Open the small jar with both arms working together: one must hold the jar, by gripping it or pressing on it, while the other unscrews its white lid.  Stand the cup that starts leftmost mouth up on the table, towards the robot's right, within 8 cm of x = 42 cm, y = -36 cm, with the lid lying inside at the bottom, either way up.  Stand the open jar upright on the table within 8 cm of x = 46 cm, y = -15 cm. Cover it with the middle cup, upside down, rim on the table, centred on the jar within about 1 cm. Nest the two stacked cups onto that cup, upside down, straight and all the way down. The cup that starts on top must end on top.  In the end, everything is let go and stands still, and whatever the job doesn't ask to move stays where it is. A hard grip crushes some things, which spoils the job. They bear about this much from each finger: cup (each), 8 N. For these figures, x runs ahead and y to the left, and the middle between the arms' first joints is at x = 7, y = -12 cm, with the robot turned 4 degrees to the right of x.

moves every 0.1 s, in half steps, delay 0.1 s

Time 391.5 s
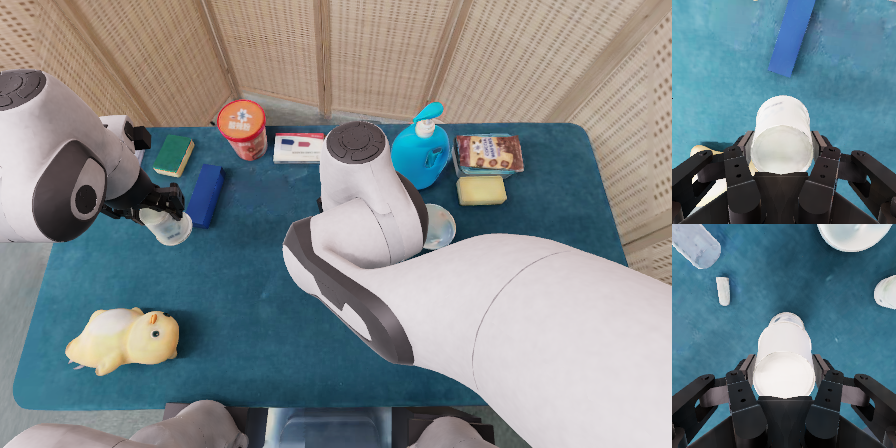C568 R505672314499600500572500430056e549544226 L419654317500600500599500515056e423543208

hold
hold
hold
hold
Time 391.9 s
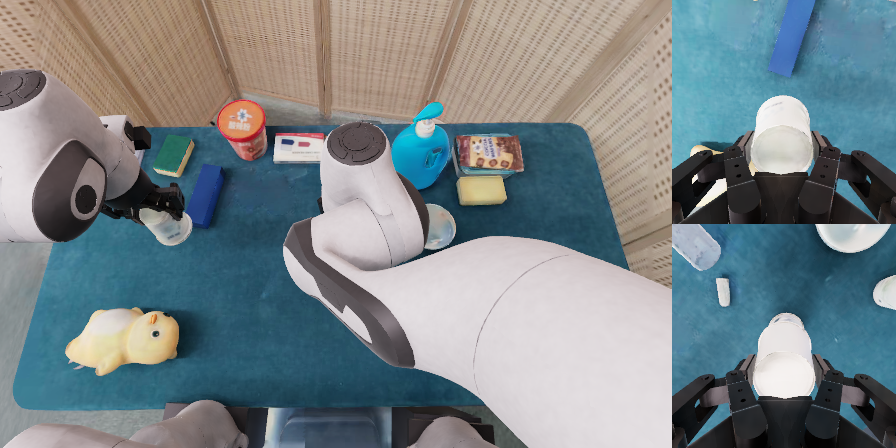C568 R505672314500600500572501430056e549544225 L419654317500600500599500515056e423543208

hold
hold
R502522502
R504540502
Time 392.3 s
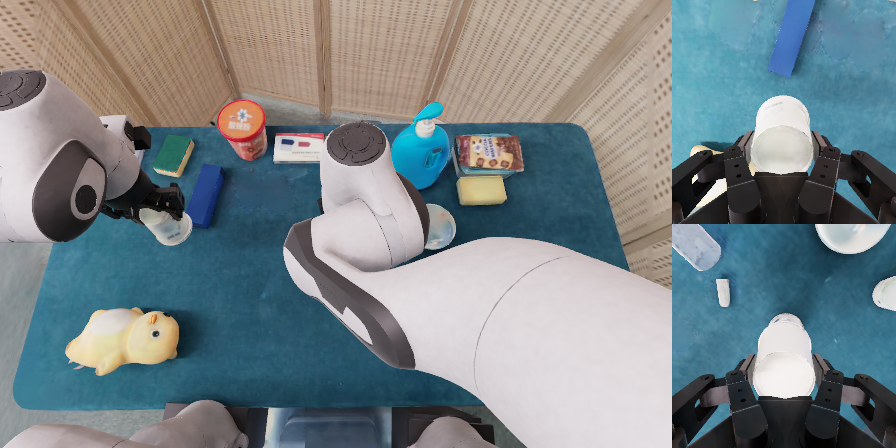C568 R506672314500600501572500431056e549544226 L419654317500600500599500515056e423543208

R502564502
R496582504
R492588506
R490590508
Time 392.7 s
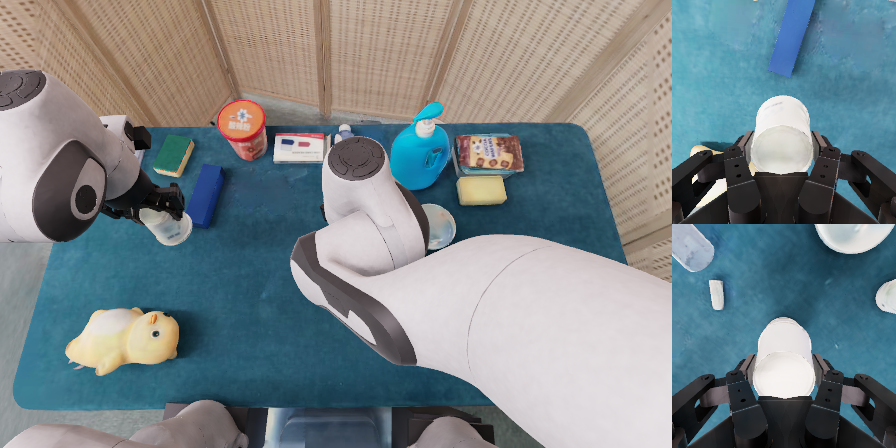C568 R507680313501600502572500431056e549545230 L419654317500600500599500515056e423543208

R491578510
R491566510
R491548510
R489536511
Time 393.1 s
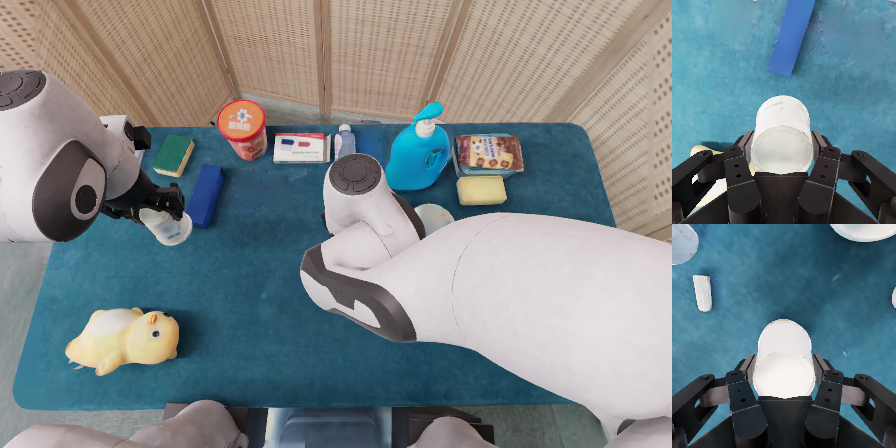C568 R507689313501600501572500431056e549547238 L419654317500600500599500515056e423543208

R489524511
R489516511
R489512513500500502516 L528502499500496500500
R489510513500500502516 L558506497500490500500
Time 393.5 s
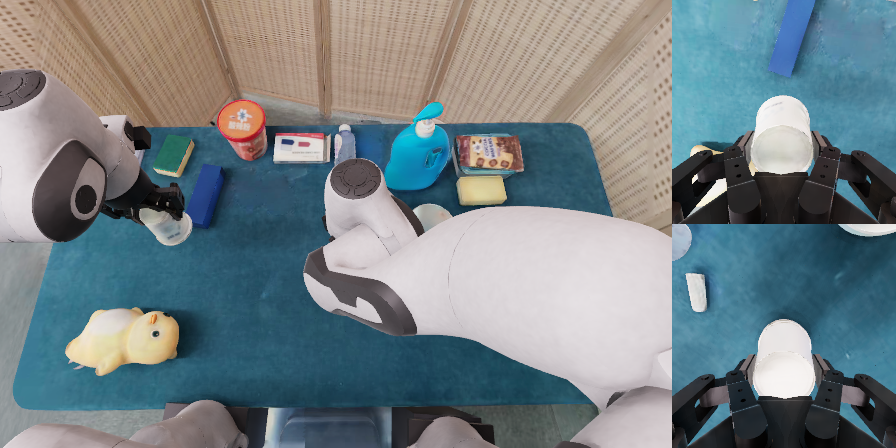C568 R507691314501600501572500431058e549548241 L419654317500600500599500515056e423543208

R489510511498500502514 L582508496500488500500
R490504508498500500505 L600512493500486502500
R490498506 L602514493502484502500
R494490504 L598514493502484502500
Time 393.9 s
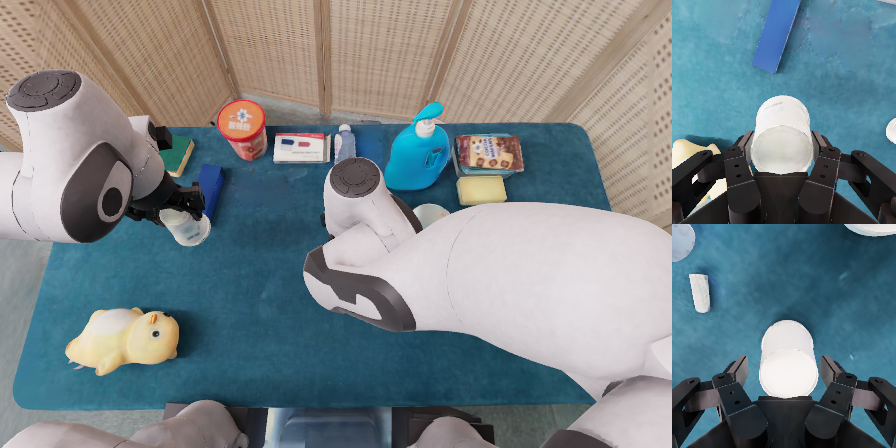C568 R506691315500600501572501431072e549548242 L434655316500600499598500521056e424543209

R496470500 L596516495502484500500
R500452498 L594516497504482500500
R500438494 L592518501504482500500
R507414488498494500500 L592522503504484502500
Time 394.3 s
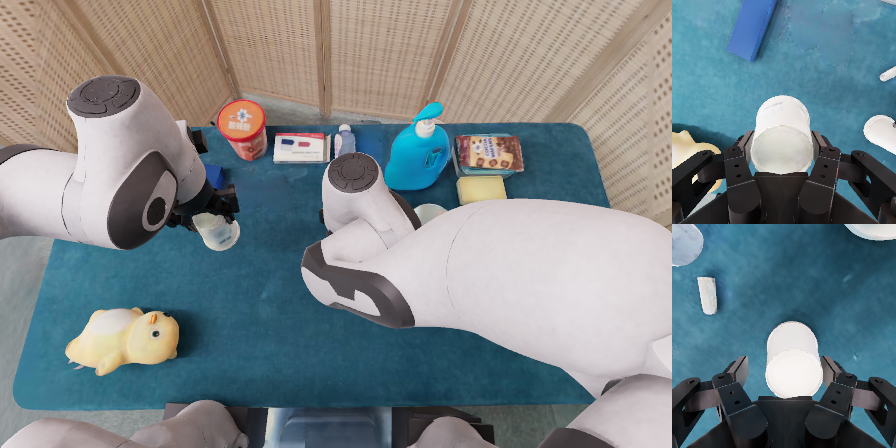C568 R506687317500600502571501430072e549547239 L448655315501600499596499528056e426543209

R513396481498486500500 L592524503502484502500
R521386475498482500500 L592526505502484502500
R521408475498484500500 L569524509502486502500
R540424466498482500500 L569522511502486502500
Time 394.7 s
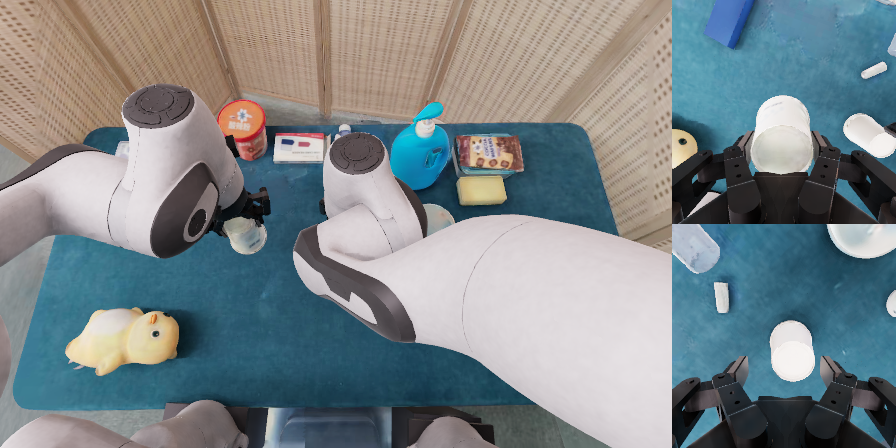C568 R507676317500600502574501433072e549545231 L459657313500600499594500534056e428543211

R560440455496478500500 L573522514502486500500
R581448446496474500500 L585520514502486500500
R574458450496478500500 L573520514502488500500
R578460448498478500500 L575520514502488502500
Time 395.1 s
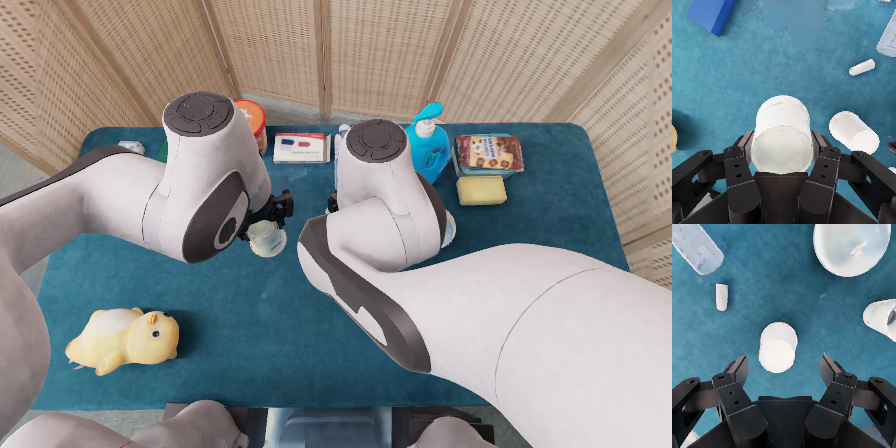C568 R516668314501600502581500441072e551543219 L470658312500600500592500539056e431542213

R579462444498476500500 L579522516502486500500
R587462440498474502500 L589522516502484500500
R571468446498478502500 L575522516500488500500
R573466444498478502500 L579522514500488500500
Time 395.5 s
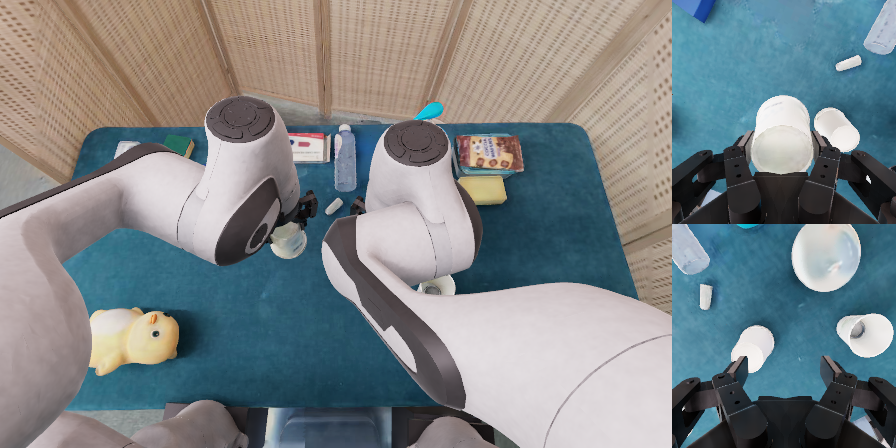C568 R526664310502600501586499449072e552542211 L479659312500600500590500544056e433542216

R575466442498476504500 L583524516500486500500
R583464438498474504500 L593524515500486500500
R569468445498478504500 L579524514500488500500
R569468445498478504500 L581526514500488500500
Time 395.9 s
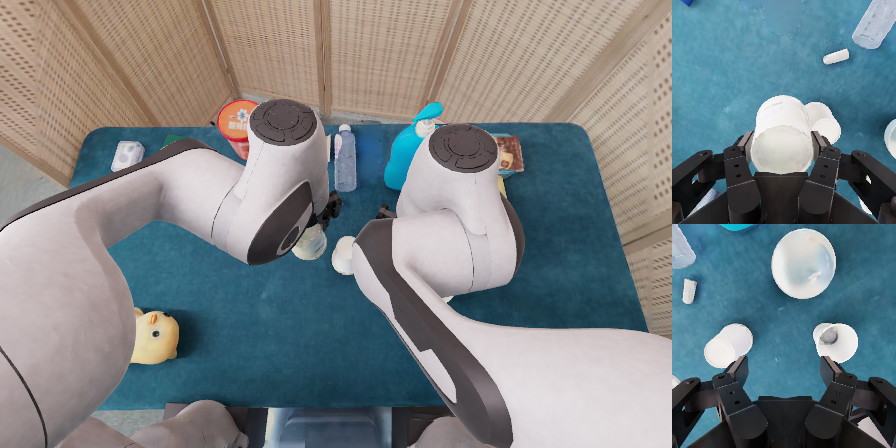C568 R537660306501600501590499457072e554543201 L490660312500600500587500549056e436542220

R565470445498476504500 L577528514502486498500
R565472447498476502500 L577528514502486498500
R562476451500478502500 L571528513500488498500
R552480455500482500500 L563526513500490498500
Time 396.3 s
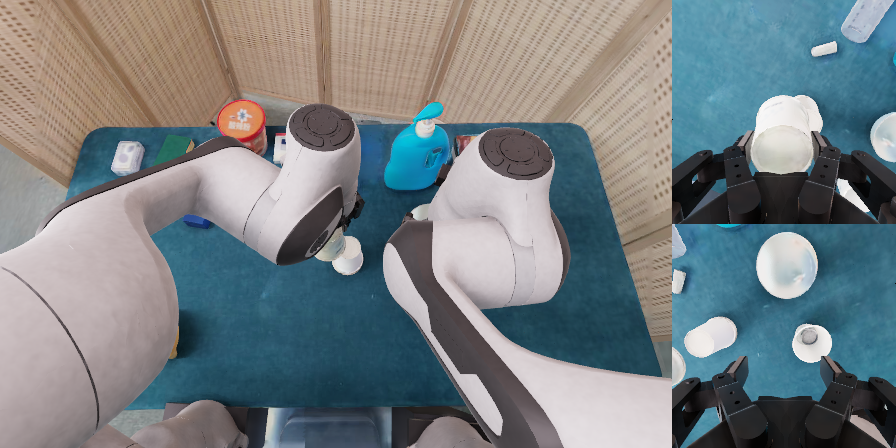C568 R545657301500600501594500465072e556544193 L499661311500600500585500553056e440542225

R542484458500484500500 L549530514500490498500
R534486462500484500500 L539532514500492498500
R530488464498486500500 L529534513500492500500
R526490467498488500500 L527534513502494500500
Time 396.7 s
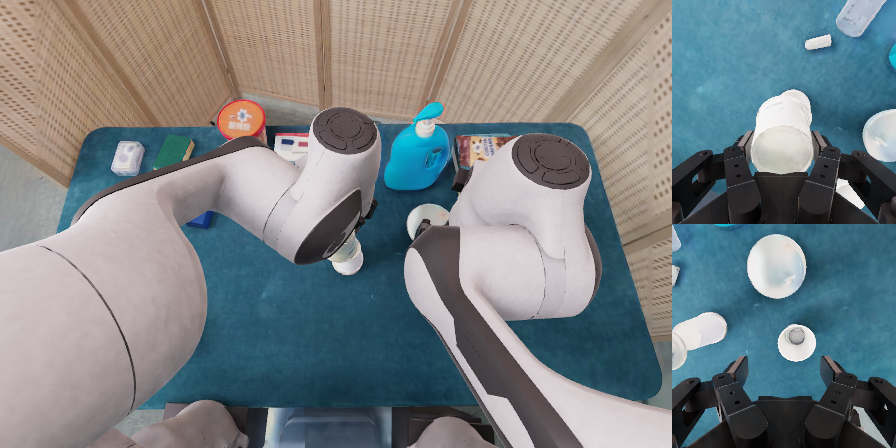C568 R550655299500600501595500470072e557545188 L503663311500600499583501556056e442543228

R526492469498488500500 L525532513502494500500
R524492469498488500500 L525532513502494500500
R524492469498488500500 L523530513502494500500
R519494471498490500500 L521526513
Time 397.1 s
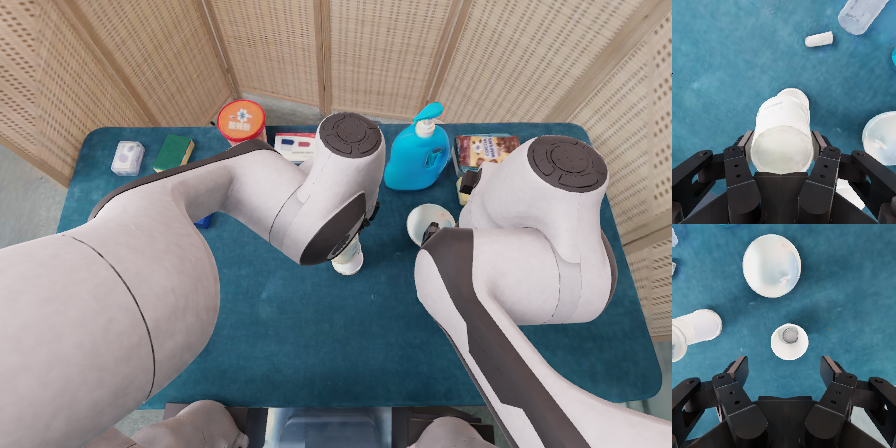C568 R554654298501600501596500473072e557546186 L505666311500600499581501559056e443543230

R515496473498492502500 L519522513
R509498474498492502500 L517518513
R507498476498492502500 L515518513
R507500476498494500500 L513516511
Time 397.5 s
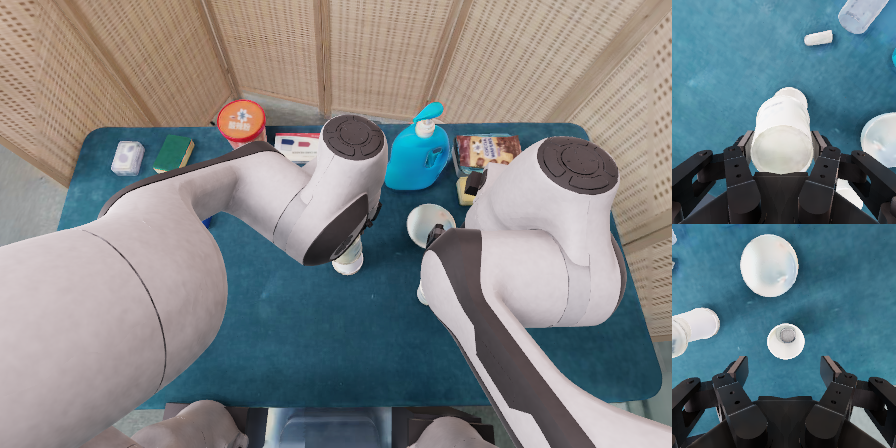C568 R554653297500600501597500474072e557547185 L506668312501600499580500560056e444544232

R505498476498494500500 L506512510
R505498480 L500506508
R501498486 L496500506
R500498492 L494498504
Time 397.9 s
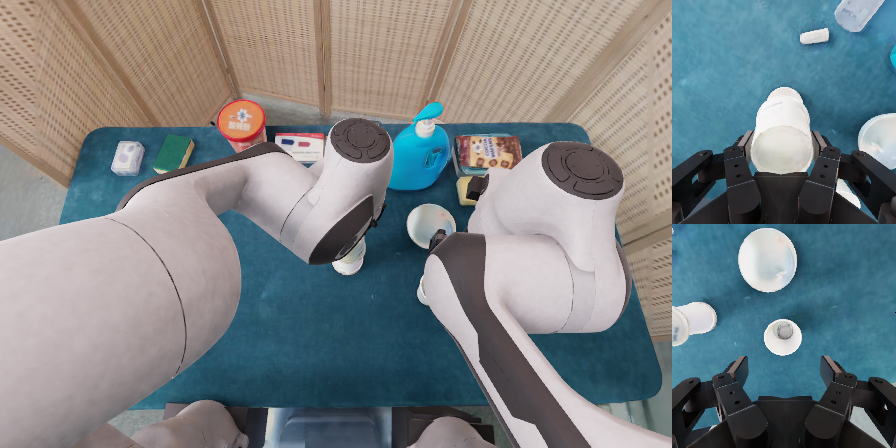C568 R555653295500600501597500476072e557547183 L507669313500600500580500559056e445544233

L494496500
R496502500 L496496498
R496502502 L496498498
R496502504 L498498496
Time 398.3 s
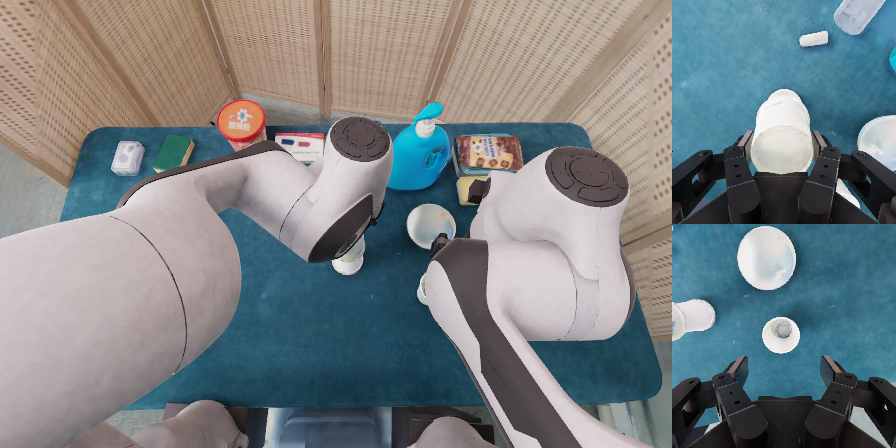C568 R556653294501600501597499477072e556548181 L507669313500600500580500560056e445544234

R496502504 L498498496
R496502504 L498498496
R496502504 L498498498
R498502504 L496498498
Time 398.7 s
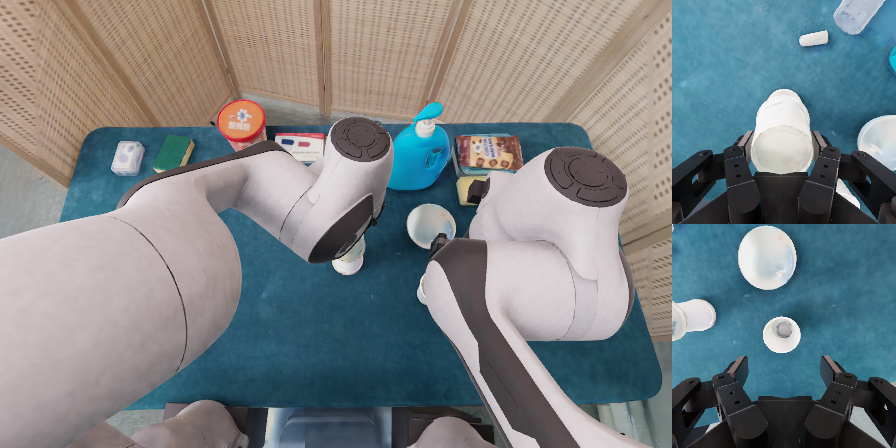C568 R555653294500600501597500476072e556548181 L507669313500600500580500559056e445544234

R498502504 L496498498
R500502504 L496498498
R500500504 L498498498
R500500506 L498498496
R500498506 L498498496
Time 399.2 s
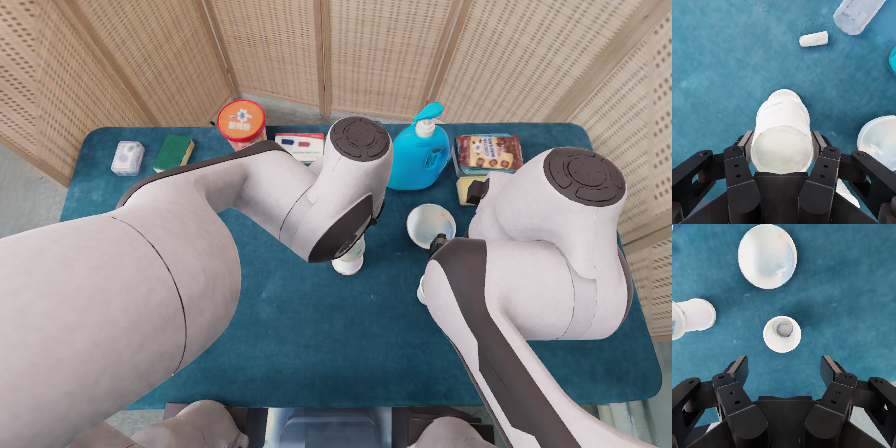C568 R555654294500600500597500476072e556548182 L507669313500600500580500560056e445544233

R500498506 L498498496
R500498504 L498500496
hold
hold
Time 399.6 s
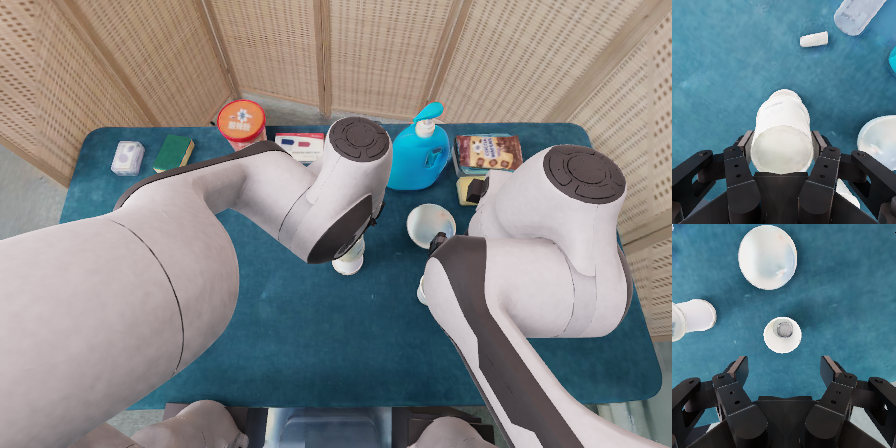C568 R555653294500600500597500476072e556547182 L507669313500600500580500560056e445544233

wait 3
L504522502
L506546502
L506566504
L508578504
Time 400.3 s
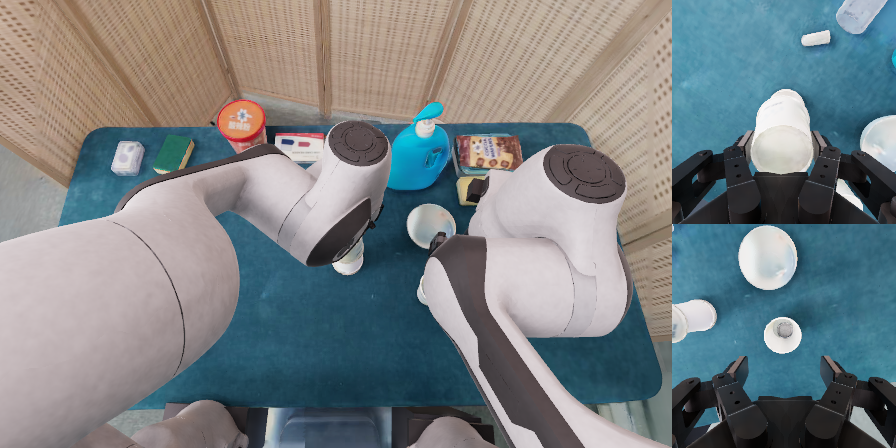C568 R555653294500600500597500476072e556547182 L506671312500600500581500559056e446544234

L508572506
L508564508
L508554510
L508546510
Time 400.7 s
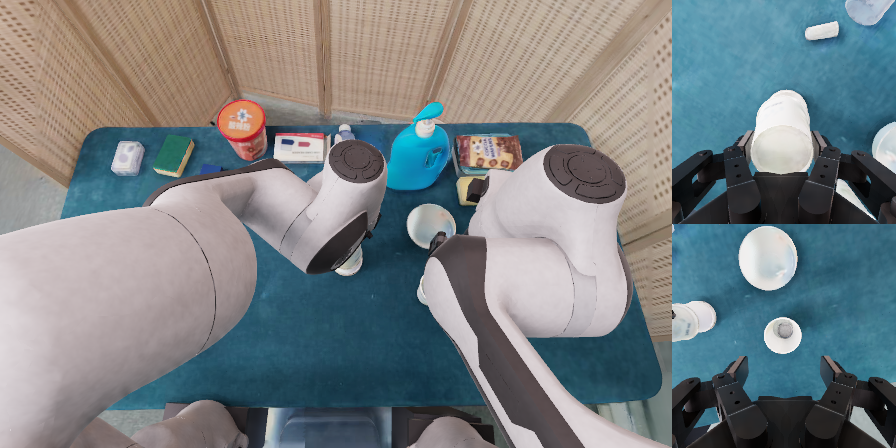C568 R555653295500600501597500476072e556547182 L506680312500600500581500559056e448546239

L506540510
L506534510
L504532510
L504532510
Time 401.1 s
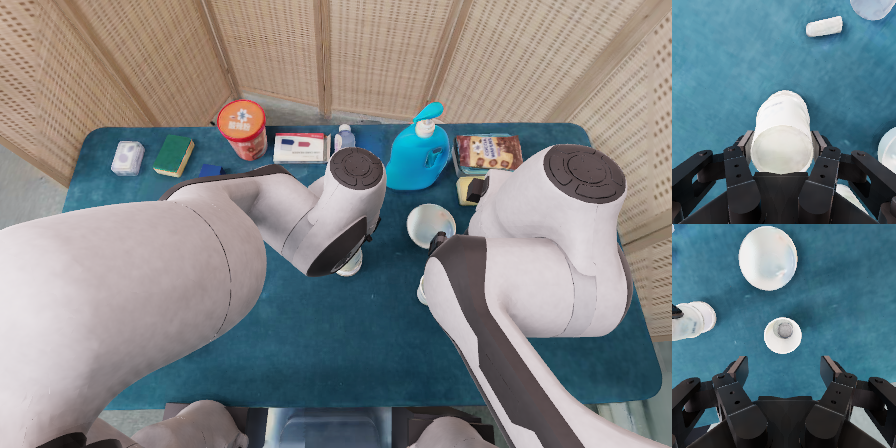C568 R555653295500600501597500476072e556547182 L507683312500600500581500559056e449547241

L504534510
L502534510
L502528510
L502524510
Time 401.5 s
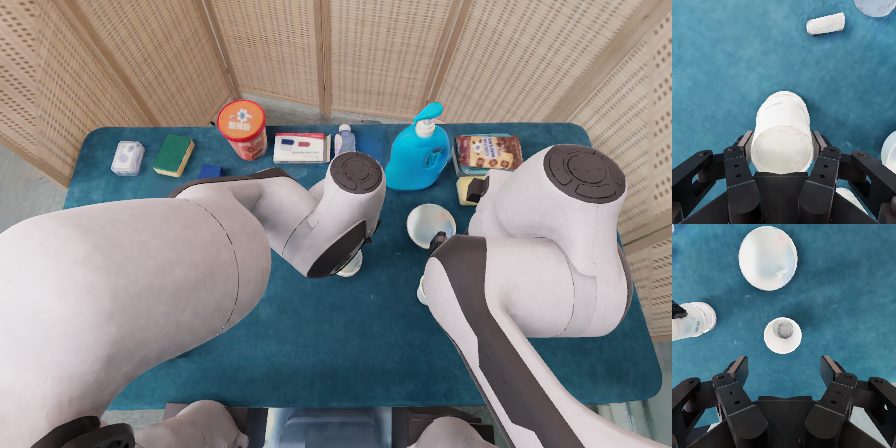C568 R555653295500600501597500476072e556547182 L507686311500600500581500558056e450547243

L503518512
L503516512
L503514512
L503514512
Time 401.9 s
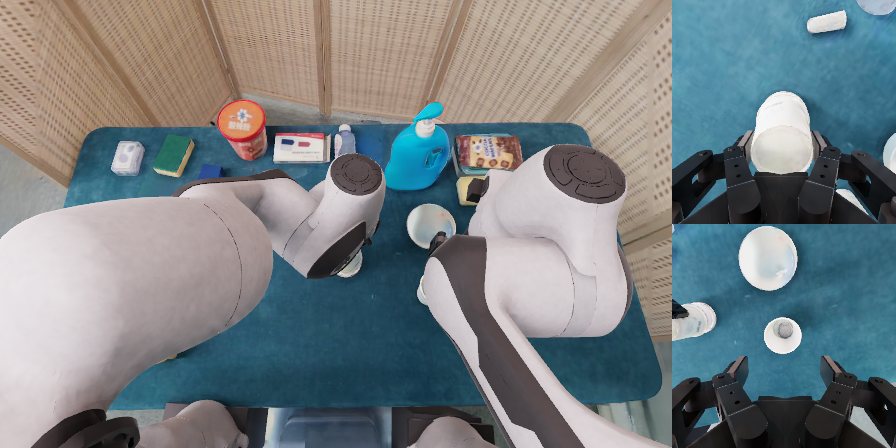C568 R555653295500600501597500476072e556547182 L507686312500600500581500559056e451548244

L502514510
L502510510
L504506508
L504500506
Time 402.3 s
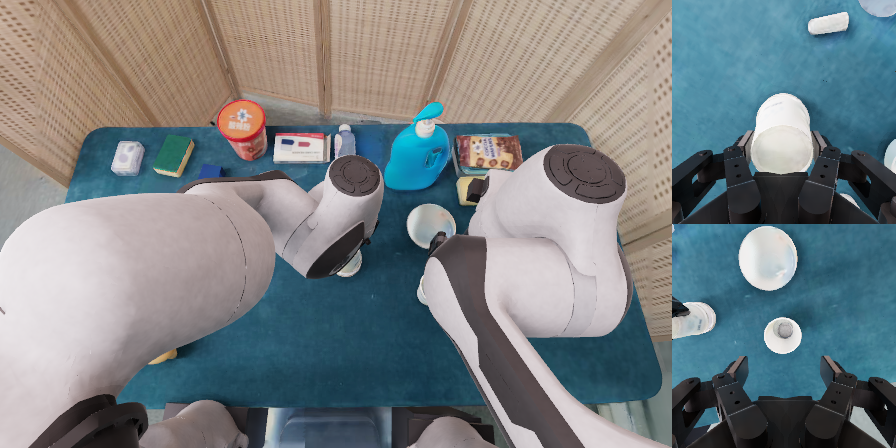C568 R555653295500600501597500476072e556547182 L506688312500600500580500559056e451548245

L504498504
L504496502
hold
hold
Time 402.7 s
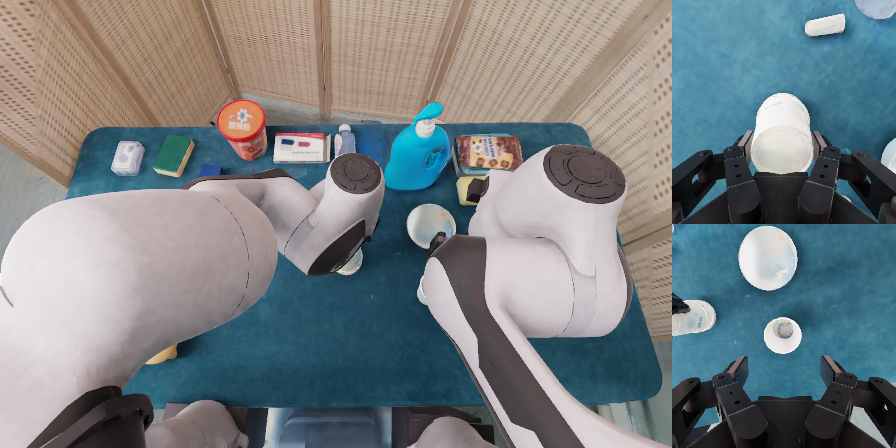C568 R555653295500600501597500476072e556547182 L507688313500600500580500560056e451549246

L500500496
L500500496
L498500496
L498500496
L498500496
L498500496
L498500496
L496500498
L496500498
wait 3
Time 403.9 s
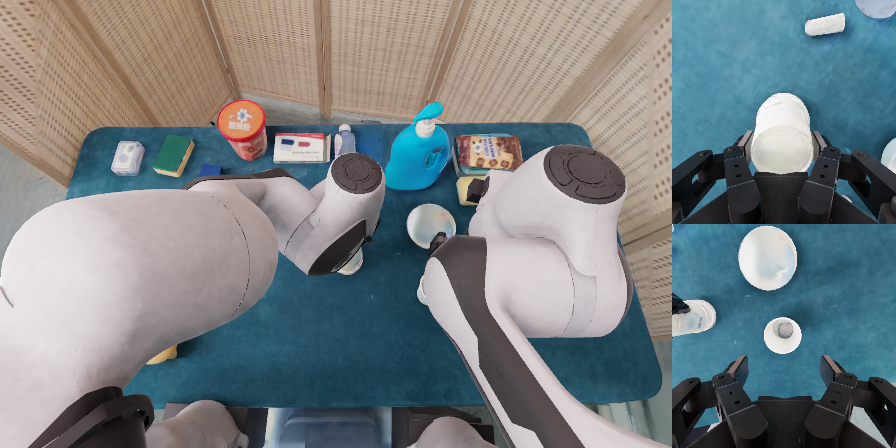C568 R555653295500600501597500476072e556547182 L507688313500600500580500560056e452549246

hold
L500500498500502500517
L500500498500502500517
L500498498500502500513
L500498498500500500505
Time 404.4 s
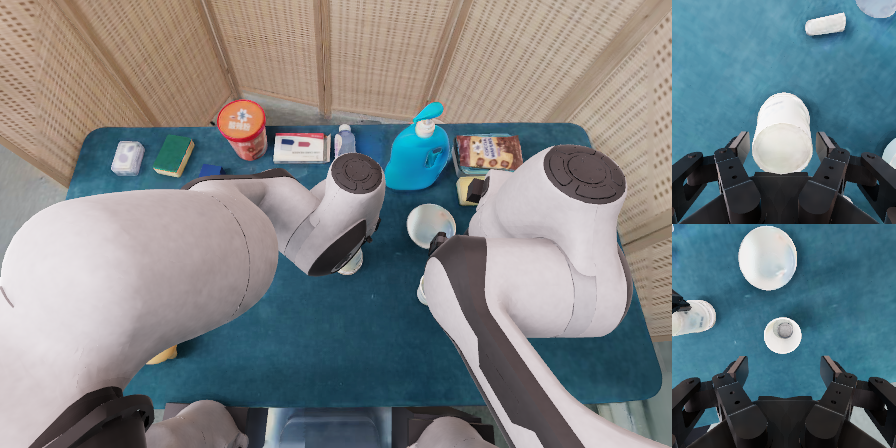C568 R555653295500600501597500476072e556547182 L507688313500600500580500559072e452549246

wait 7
L500490500
L500482500
L500454500
L500428500
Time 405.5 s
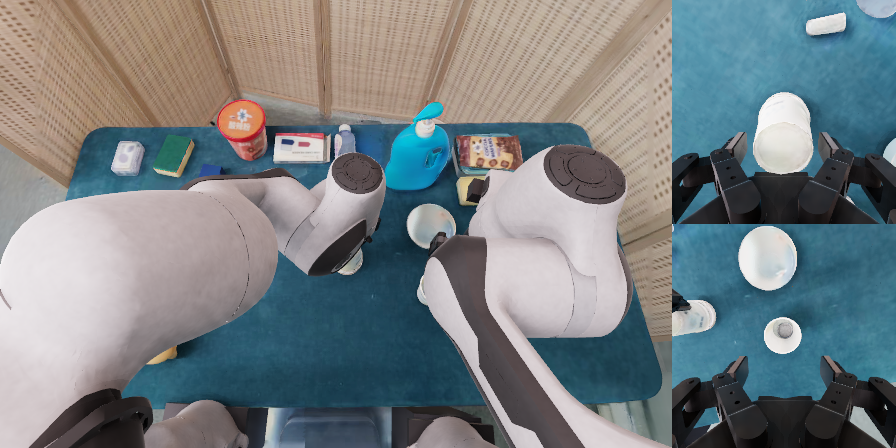C568 R555653295500600501597500476072e556547182 L507687313499600500580501559072e451548244

L498400500
L496382496
L483376489
L471378481500502494500
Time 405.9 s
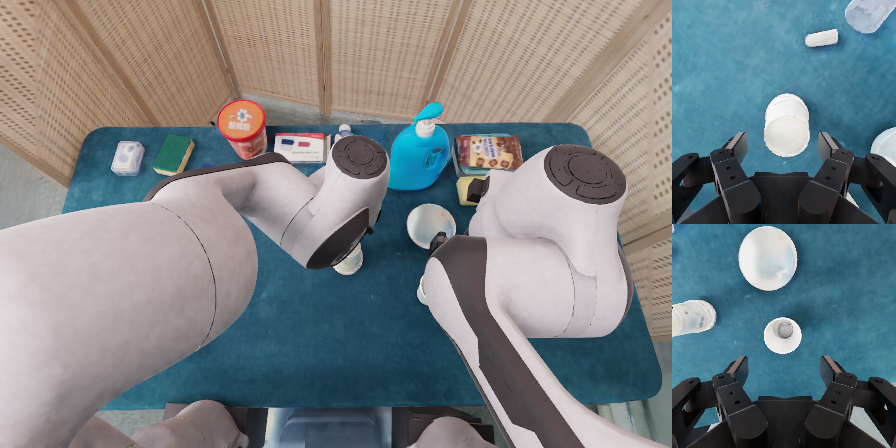C568 R555653295500600501597500476072e556548182 L505673313497600501580502560072e446545235

L457386474498502494500
L442394471498502494500
L453428476498500494500
L469460481498500494500
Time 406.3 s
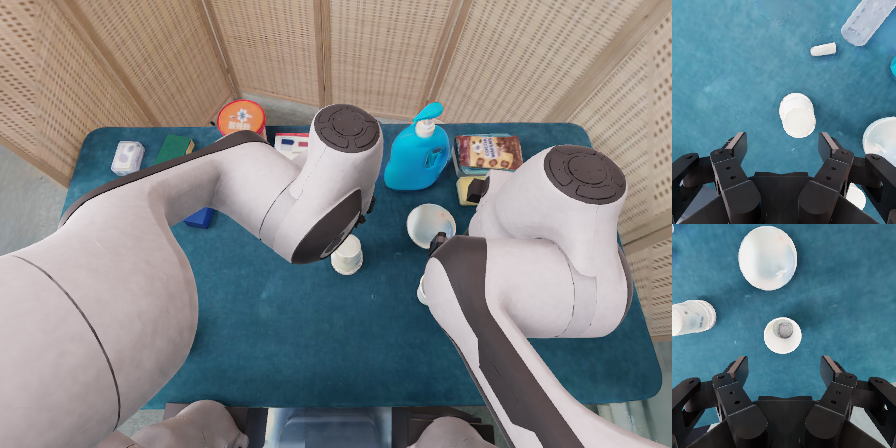C568 R555653294500600501597500476072e556548182 L499657311497600501580502559072e440542224

L487486487498500494500
L498500490498502494500
L502504494496502494500
L504502496498502492500
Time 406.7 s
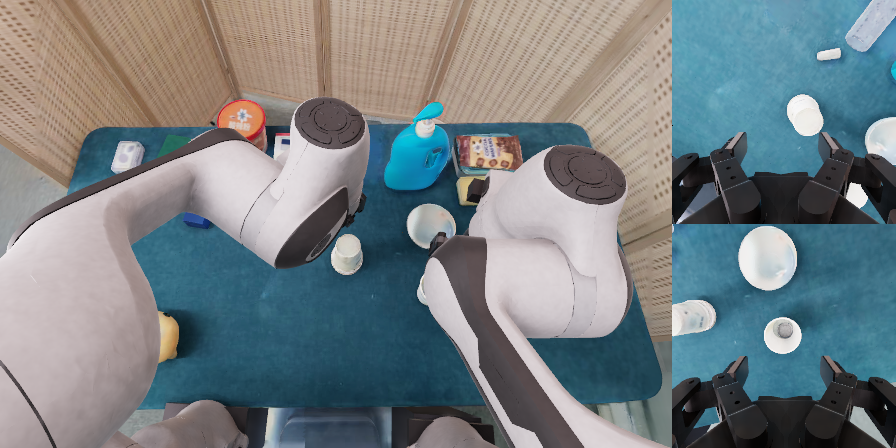C568 R555653294500600501597500476072e556548182 L497655309498600501580501559072e437542219

L504500500498500494500
hold
hold
hold
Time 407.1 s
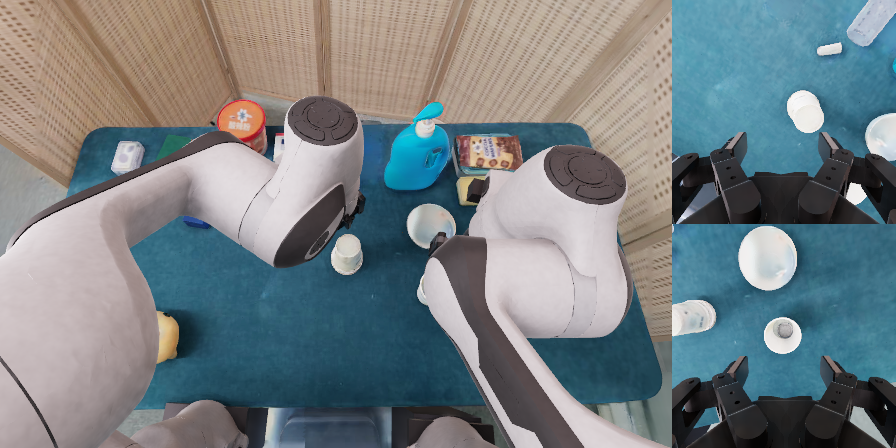C568 R555653294500600501597500476072e556548182 L497655309500600499580501559072e437542219

L504498502
hold
hold
hold
hold
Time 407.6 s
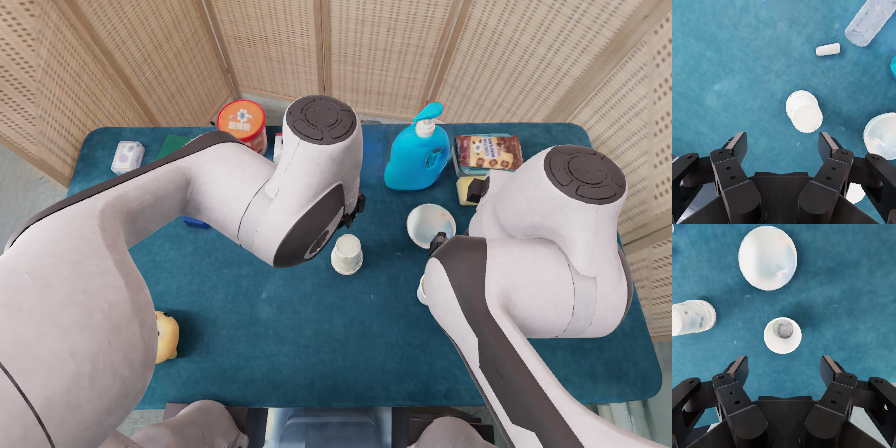C568 R555653294500600501597500476072e556548182 L497655309500600500581500559072e437542219

hold
hold
hold
hold
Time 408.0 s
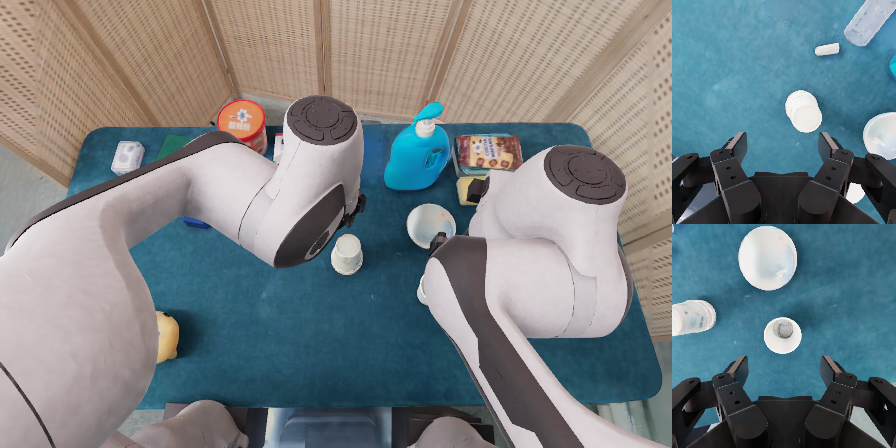C568 R555653294500600501597500476072e556548182 L497655309500600500581500559072e437542219

hold
hold
hold
hold
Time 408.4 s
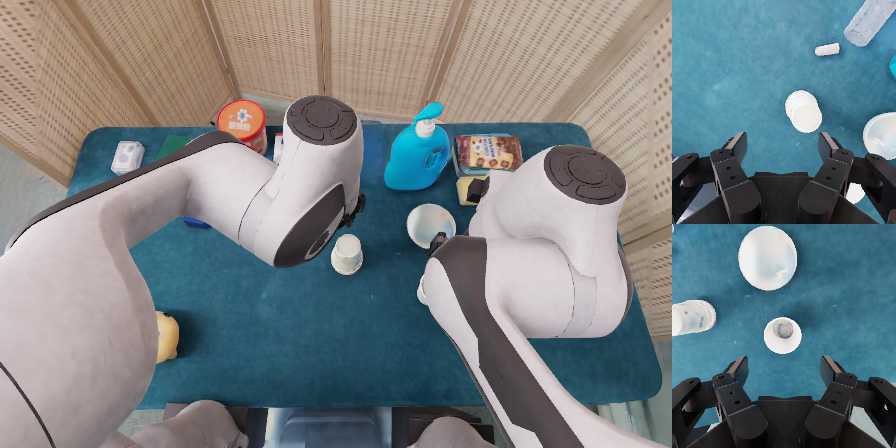C568 R555653294500600501597500476072e556548182 L497655309500600500581500559072e437542219

hold
hold
hold
hold
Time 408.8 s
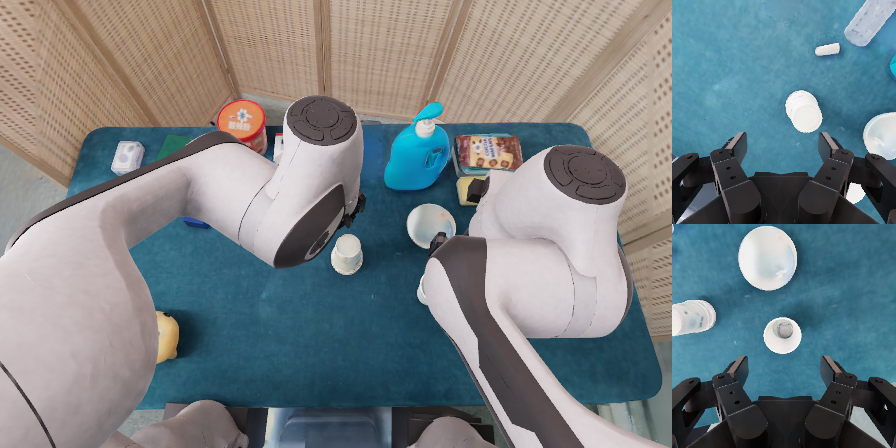C568 R555653294500600501597500476072e556548182 L497655309500600500581500559072e437542219

done
